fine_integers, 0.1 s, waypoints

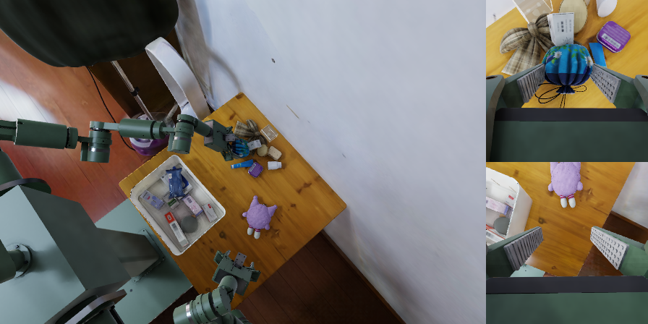R 368 -316 173, 23 11 -97, 42 -91 0, 77. L 636 25 31, 37 -28 -89, -61 -79 0, 70. Camera 391 -299 1239, 18 21 -96, 77 -64 0
36841,-31589,17262,-29907,-6529,-3867,7749,63614,2535,3089,27526,-9474,6822,7044

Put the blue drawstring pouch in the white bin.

36849,-31620,17259,-29945,-6632,-3855,7918,63695,2459,6034,27599,-9264,6867,6400
